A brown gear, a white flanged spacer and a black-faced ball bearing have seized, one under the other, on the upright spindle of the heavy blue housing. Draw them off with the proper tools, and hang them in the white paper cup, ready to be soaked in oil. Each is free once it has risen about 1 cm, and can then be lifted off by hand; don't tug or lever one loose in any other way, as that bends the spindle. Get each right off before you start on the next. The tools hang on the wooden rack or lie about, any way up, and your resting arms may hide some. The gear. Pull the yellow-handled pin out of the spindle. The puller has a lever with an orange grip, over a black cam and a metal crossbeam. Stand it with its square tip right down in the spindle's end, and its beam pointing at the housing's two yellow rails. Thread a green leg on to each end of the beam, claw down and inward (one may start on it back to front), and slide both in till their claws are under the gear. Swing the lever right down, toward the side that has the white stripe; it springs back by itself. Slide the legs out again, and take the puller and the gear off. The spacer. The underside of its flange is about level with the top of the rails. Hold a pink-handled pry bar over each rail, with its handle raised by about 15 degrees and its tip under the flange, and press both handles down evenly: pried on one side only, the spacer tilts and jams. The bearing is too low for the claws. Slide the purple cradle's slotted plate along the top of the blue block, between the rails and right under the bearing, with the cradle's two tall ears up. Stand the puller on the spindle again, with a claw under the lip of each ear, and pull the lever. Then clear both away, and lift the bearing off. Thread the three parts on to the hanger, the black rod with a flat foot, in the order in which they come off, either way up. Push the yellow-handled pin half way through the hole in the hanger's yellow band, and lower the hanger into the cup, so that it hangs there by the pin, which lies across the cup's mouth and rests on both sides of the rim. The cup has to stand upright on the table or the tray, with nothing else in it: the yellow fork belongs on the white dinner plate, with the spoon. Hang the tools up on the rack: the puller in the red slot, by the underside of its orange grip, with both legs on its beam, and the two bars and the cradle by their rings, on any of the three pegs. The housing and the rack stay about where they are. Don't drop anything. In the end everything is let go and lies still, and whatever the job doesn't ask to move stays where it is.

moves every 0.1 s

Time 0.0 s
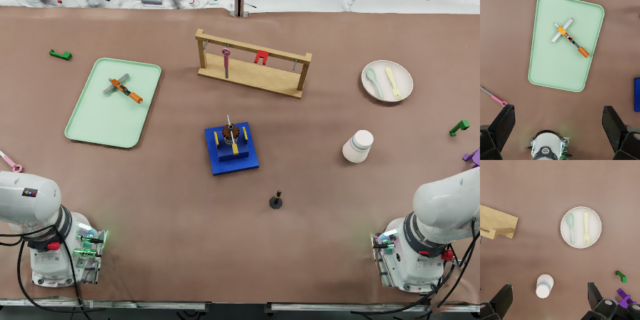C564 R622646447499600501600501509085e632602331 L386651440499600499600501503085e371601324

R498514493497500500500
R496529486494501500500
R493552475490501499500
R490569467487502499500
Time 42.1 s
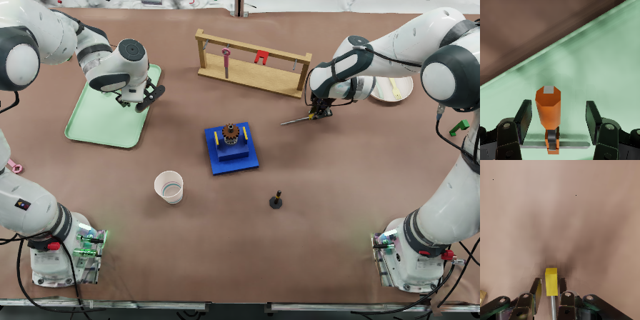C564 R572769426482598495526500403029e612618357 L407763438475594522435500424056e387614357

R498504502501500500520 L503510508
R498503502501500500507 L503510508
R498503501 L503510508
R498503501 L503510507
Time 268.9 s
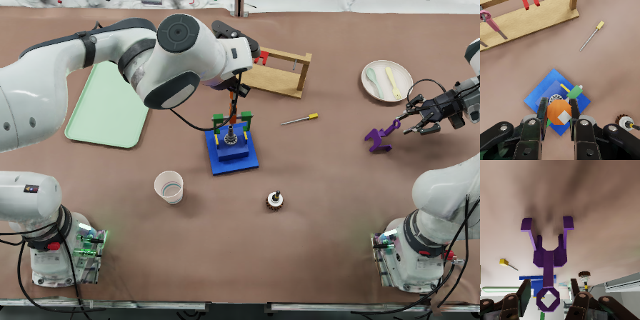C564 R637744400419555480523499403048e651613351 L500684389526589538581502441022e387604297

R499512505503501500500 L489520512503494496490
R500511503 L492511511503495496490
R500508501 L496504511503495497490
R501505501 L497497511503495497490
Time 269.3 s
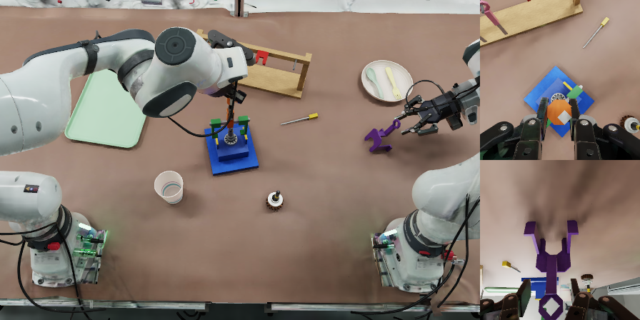C564 R637746401419555481523500403048e651613352 L498689389526589539582502442022e387604297

R501504502 L498494511503495497490
R501503502 L498493512503496497490
R501503502 L498493512503496497490
R501503502 L497493512503496497490
R501503502 L497493512503496497490
R501503502 L497493512503496497490
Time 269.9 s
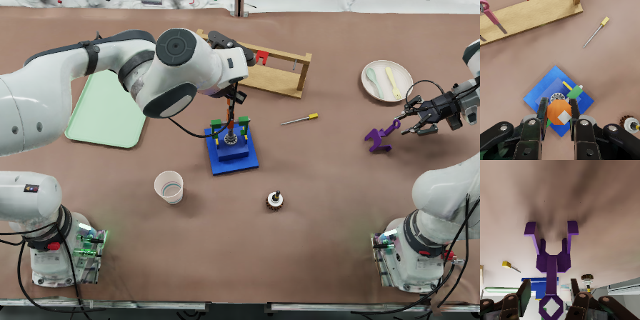C564 R637746401419555481523500403048e651613352 L498689389526589539582501442022e387604297

R501503501 L497493512503496497490
R501503501 L497493512503496497490
R501502501 L497494511503496497490
R501501501 L496496508502497499490
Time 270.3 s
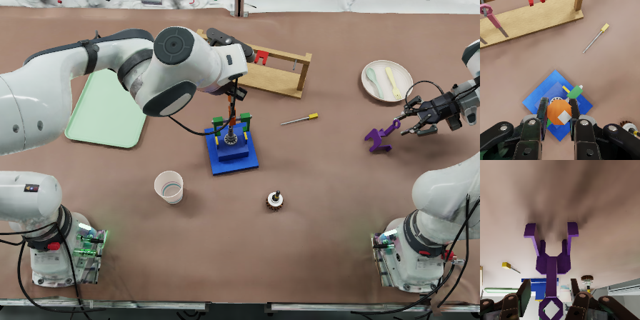C564 R637746401419555481523500403048e651613353 L499688391527588540583500444022e388604297

R501500502 L496497505
R501500502 L496498503
R501500502 L496498503
R501500502 L496498503
R501500502 L496498503
R501500502 L496498502
R501500502 L496498502
L497498502
L497498502
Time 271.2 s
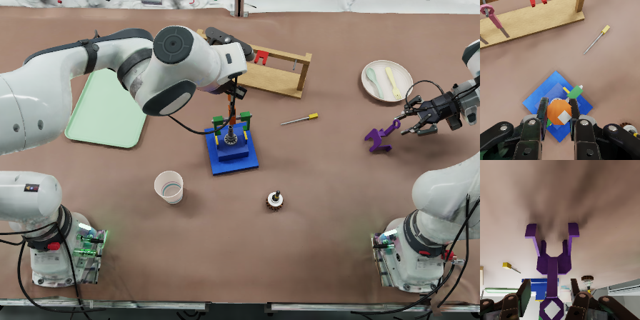C564 R637746401419555481523501403048e651613353 L499688392527587540584499445022e388604297

L497498502
L497498502
L497498502
L497498502
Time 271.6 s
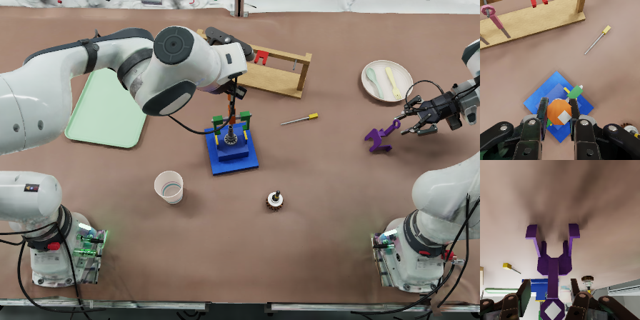C564 R637747401419556481523501403048e651614353 L498688392527587541584500445022e388604297

L497498501
L497498501
L498499500
hold
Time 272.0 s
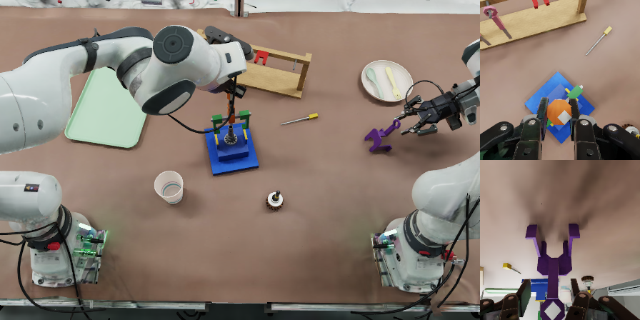C564 R637747401419555481523501403048e651614353 L498688392527587541584500446022e388604297

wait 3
R493504498 L499502498
R486509496 L498504498
R481513494 L498506498501500500490
R479516492 L498508497
R479518491 L500506497
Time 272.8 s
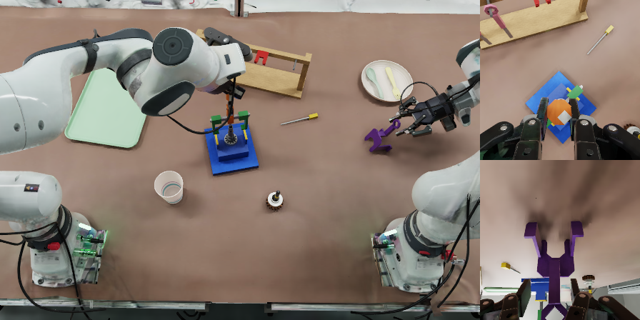C564 R634748401418554481523500403048e651614354 L497689393526587541584501446022e388604297

R481517491 L501504497
R487512493 L502502497
R492508494 L502501497
R496505496 L502501497
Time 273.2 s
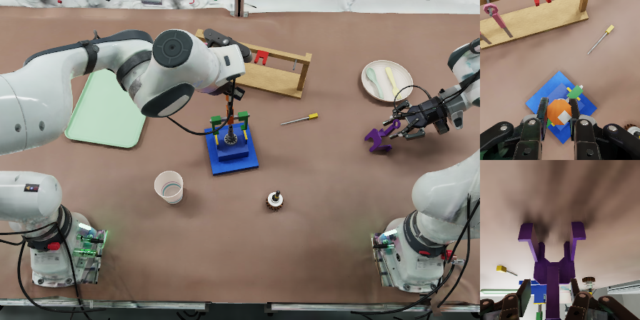C564 R629752400418554480524500403048e650615356 L497690392526587541584501446022e388604297

R498504497 L501501497
R498504497 L501501498
R498503497 L501501498
R498503496501500499460 L501501498
R498503496501500499460
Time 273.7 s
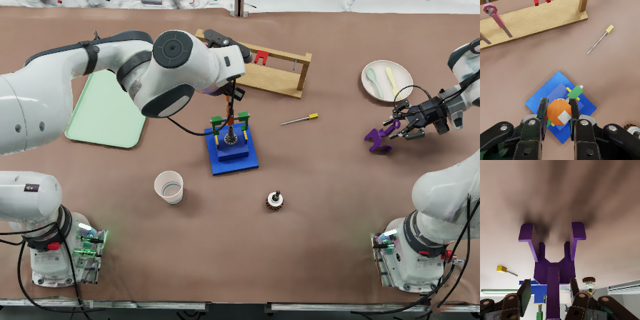C564 R630752400418554480524500403039e650615356 L497690392526587542584501446022e388604297

R498503496501500499460
R498503496501500499469
R498503496501500499485
R498503496501500499486
